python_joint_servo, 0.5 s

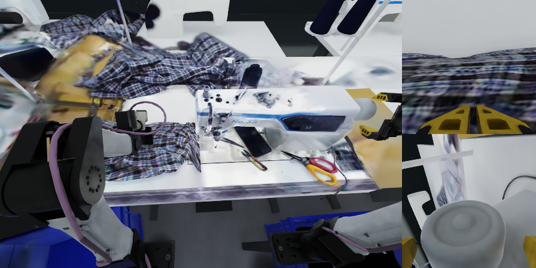R joints -53 103 78 -27 -47 54, 360 -533 189, 84 9 -53, -54 6 -84, 94. L joints 6 107 45 17 5 5, 432 282 20, 70 -1 -71, -2 -100 0, 5. Camera 20 83 596, 56 -5 -82, -6 -100 3
right.servo_j([-0.932, 1.795, 1.360, -0.463, -0.820, 0.945])
right.gripper.move(0.094)
left.servo_j([0.109, 1.868, 0.788, 0.288, 0.083, 0.087])
left.gripper.move(0.005)

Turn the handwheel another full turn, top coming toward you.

right.servo_j([-0.793, 2.025, 1.902, -1.147, -0.445, 0.854])
